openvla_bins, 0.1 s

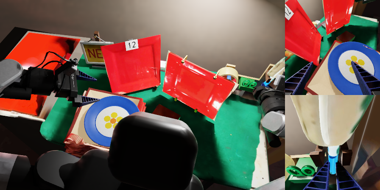R 526 -45 924, 25 -58 78, 96 27 -10, 15. L -174 -21 805, 85 9 51, 24 80 -55, 91. Camera 843, 0 -56 -83

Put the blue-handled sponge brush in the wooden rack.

127 129 130 129 126 129 0 128 128 128 128 128 128 227
